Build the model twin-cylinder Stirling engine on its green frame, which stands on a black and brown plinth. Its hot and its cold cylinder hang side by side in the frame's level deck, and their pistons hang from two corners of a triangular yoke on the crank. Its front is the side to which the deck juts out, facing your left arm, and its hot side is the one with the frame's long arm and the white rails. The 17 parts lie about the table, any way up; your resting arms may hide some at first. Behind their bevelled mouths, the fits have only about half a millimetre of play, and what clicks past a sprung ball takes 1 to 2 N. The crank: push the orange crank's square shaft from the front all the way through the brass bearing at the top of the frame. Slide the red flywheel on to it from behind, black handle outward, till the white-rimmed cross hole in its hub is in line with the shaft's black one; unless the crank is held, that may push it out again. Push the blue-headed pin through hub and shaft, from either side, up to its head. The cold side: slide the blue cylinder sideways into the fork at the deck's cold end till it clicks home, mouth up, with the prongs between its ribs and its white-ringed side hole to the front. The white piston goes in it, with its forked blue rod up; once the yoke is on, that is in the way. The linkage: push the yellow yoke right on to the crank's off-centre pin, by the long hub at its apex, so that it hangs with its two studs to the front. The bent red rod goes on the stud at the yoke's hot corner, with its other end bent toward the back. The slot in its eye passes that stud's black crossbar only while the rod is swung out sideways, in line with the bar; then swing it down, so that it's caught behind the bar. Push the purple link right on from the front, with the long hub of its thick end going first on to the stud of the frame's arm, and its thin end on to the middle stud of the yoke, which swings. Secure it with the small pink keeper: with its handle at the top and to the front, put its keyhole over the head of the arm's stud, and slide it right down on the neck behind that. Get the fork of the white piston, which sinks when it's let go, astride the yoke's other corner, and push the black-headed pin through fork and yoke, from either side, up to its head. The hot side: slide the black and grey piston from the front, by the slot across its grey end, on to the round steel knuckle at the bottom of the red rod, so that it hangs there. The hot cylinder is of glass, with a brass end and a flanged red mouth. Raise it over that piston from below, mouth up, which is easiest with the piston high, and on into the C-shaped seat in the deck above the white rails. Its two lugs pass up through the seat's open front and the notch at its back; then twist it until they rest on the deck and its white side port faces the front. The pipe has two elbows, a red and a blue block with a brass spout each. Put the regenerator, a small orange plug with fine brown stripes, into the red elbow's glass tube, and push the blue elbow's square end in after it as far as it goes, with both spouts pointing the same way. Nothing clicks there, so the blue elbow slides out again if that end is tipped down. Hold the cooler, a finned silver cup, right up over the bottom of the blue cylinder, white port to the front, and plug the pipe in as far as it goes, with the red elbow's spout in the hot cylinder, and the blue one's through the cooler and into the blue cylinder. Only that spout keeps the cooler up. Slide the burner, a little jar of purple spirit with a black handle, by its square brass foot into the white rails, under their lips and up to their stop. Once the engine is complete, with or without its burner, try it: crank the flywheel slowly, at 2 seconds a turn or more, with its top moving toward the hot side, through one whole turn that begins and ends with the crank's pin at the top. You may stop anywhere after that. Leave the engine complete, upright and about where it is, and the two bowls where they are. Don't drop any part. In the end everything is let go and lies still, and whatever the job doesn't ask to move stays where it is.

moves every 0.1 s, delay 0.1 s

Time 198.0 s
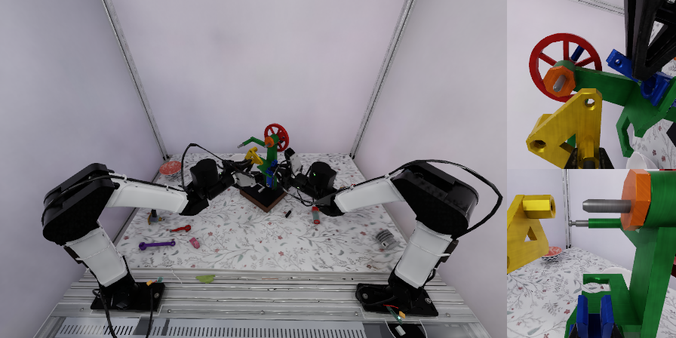C540 R514612386427500568568498573018 L497603382568501574520596480014

L517498499
L517498499
L515498498
L512499498
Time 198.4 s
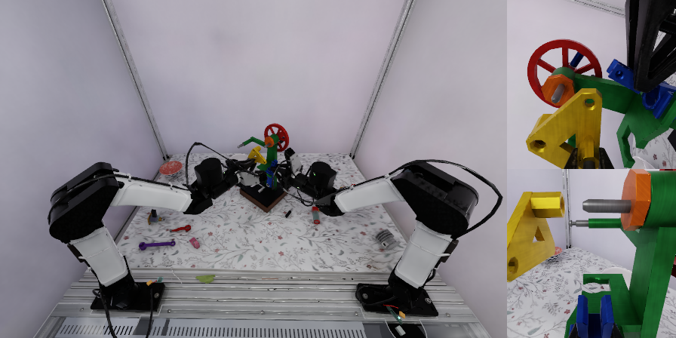C540 R514612386427500568568498573018 L500602383568501574520596480014

L509499498
L508499498
L508499498
L508499498
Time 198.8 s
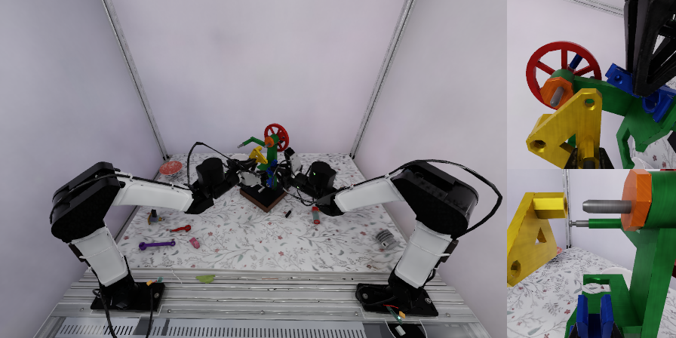C540 R513612386427500568568498573018 L501602383567501574520596480014

L507499498
L505500498
L502501499
hold
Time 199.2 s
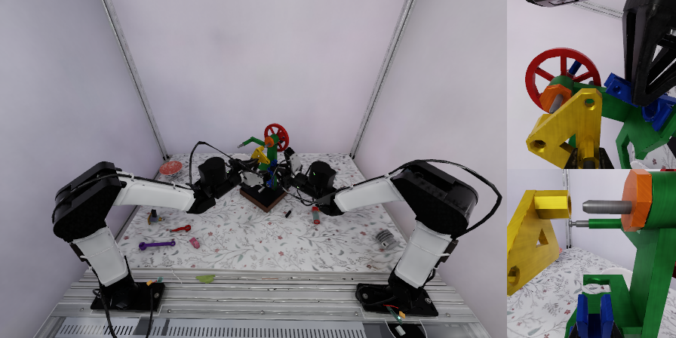C540 R513612387427500568568498573018 L503602382568502573520596479014

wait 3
L502500502
L505500504
L506499505501499500490
L504499503
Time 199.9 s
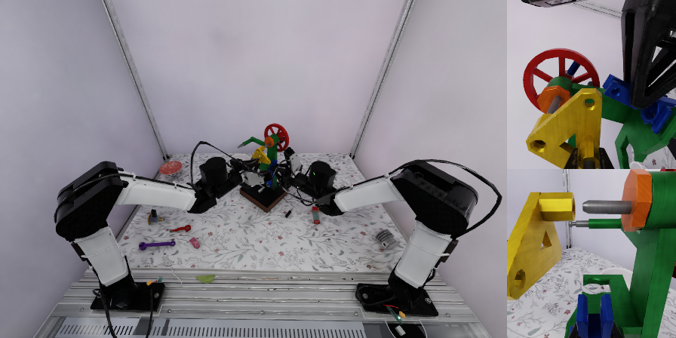C540 R513612387427500568568498573018 L504602383568502573520596479014

L502499501
hold
L500498499
hold
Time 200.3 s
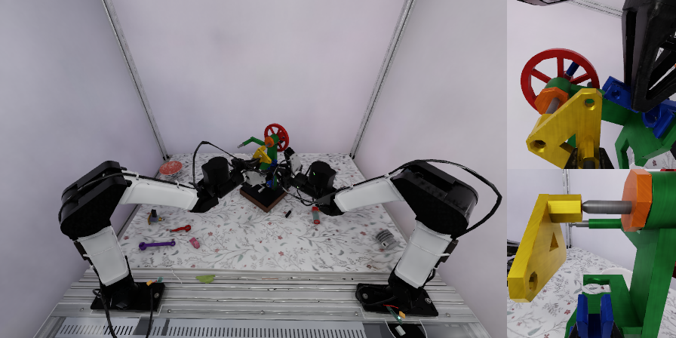C540 R513612387427500568568498573018 L505603384567502574520596479014

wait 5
L500499502
L501499505
L502499506
L504499507
L502500506
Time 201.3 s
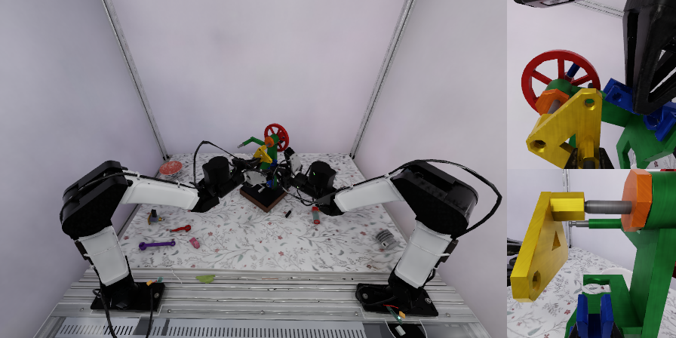C540 R513612387427500568568498573018 L505602384567501574520596480014

L501501504
L499500504
L499500503
L499500503
L499500503
L499500503
L500500502
hold
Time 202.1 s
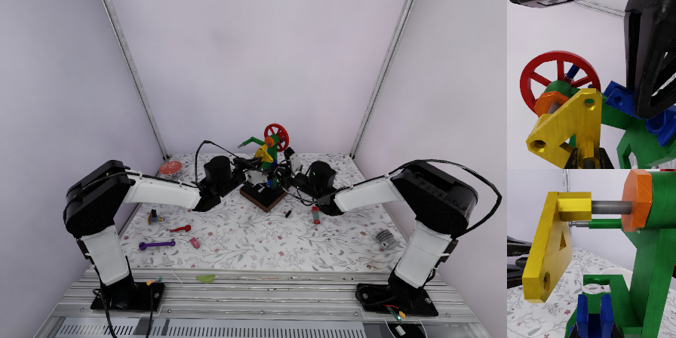C540 R513612387427500568568498573018 L506602385567501574520596480014

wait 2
L503501504
L506503507499501501490
L508502510
L508502509
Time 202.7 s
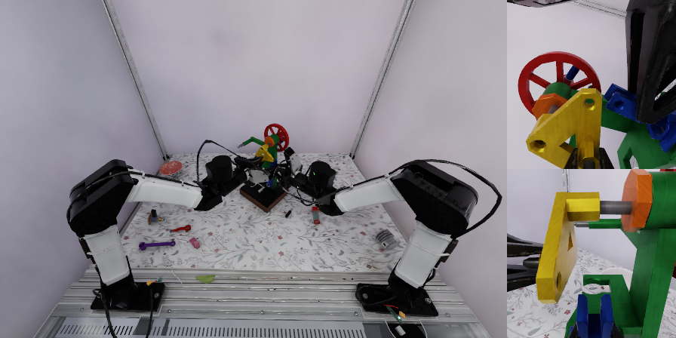C540 R513612387427500568568498573018 L507602386567501574520596480014

L506502508
L506503507
L506502507
L506502507
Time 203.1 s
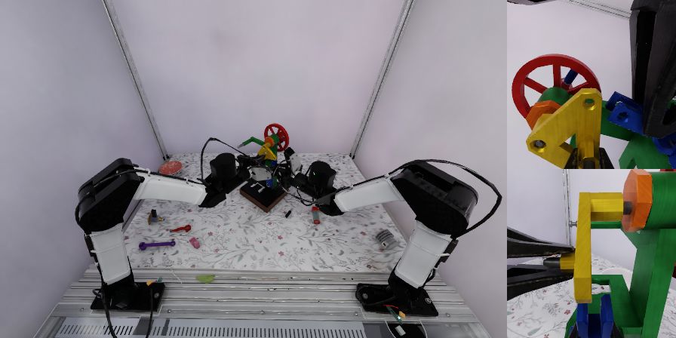C540 R513612387427500568568498573018 L510602389567502574520596480014

L505503506
L503503503
L502502503
L502502503
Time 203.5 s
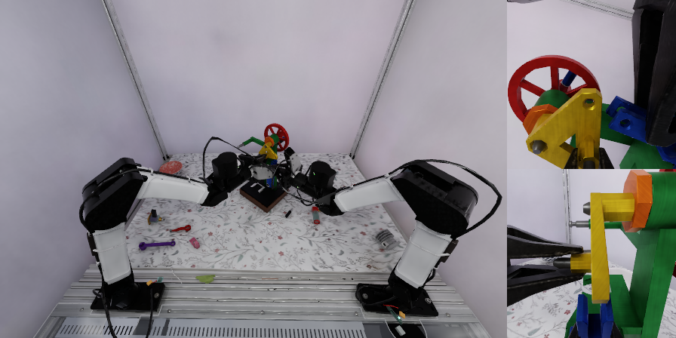C540 R513612387427500568568498573018 L511603390567502574520596480014

L502502502
L502502503
L502502503
L502502502
L502502502
L502502503
L502502503
L502502503
L502502503
L502502502
R500496500499500500500 L500501502501500502490
R500493500498499499500 L499500501503500504490
R499492500 L498500501503500504490
R499489500498499498500 L498500501504500505490
R500487500498499497500 L497500501505500506490
R500485500498499497500 L497500502506500507490
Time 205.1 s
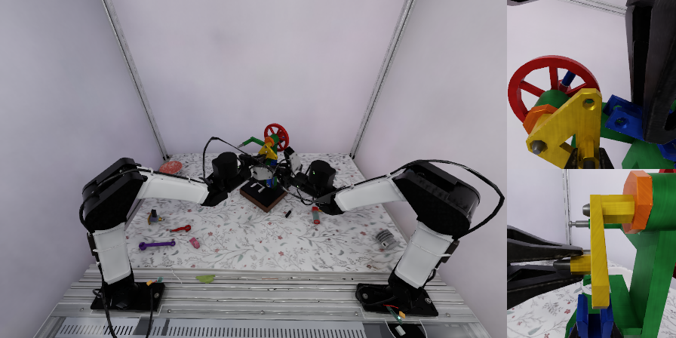C540 R513611387427502568568498573018 L510603390567502575517597482014

R500487500 L497500502507500508490
R500488499 L496500503509501510490
R500487499 L496500502508501508490
R500487499 L497500502506501506490
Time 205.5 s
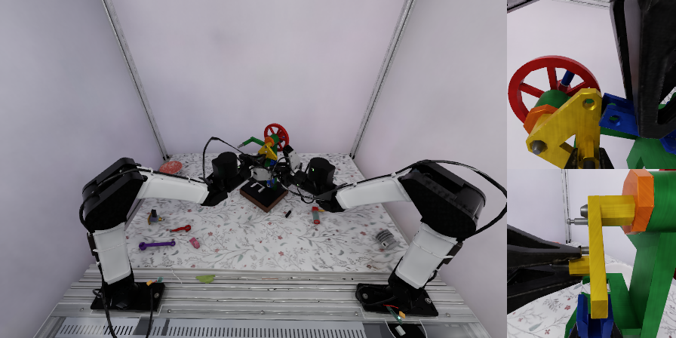C540 R513611387427506568568498573018 L510603390566502575512599487014

R500486498 L498500501504501504490
R500486498 L498500501503502503490
R500486498 L498500501502502503490
R500487498 L498499501502502502490
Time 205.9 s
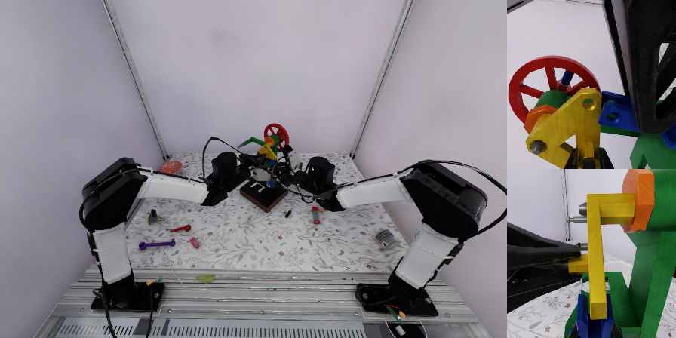C540 R513612387427507568568499573018 L510603390566502575509599490014

R500487498503499502500 L498499501502502502490
R499487498503499502500 L498499501502502502490
R499487498504499502500 L498500500502502502490
R499487498504499503500 L498500501502502502490
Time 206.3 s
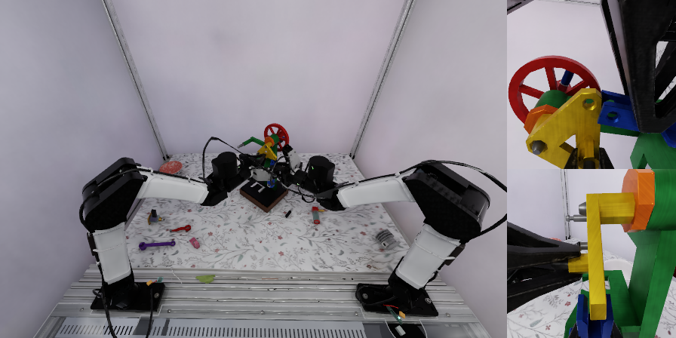C540 R513612387427509568568499573018 L510603390566502575509599490014

R499488499504499503500 L498499501502502502490
R499488499504499503500 L498499501502502502490
R499488499504499503500 L498499501502502502490
R499488499504499503500 L498500501502502502490
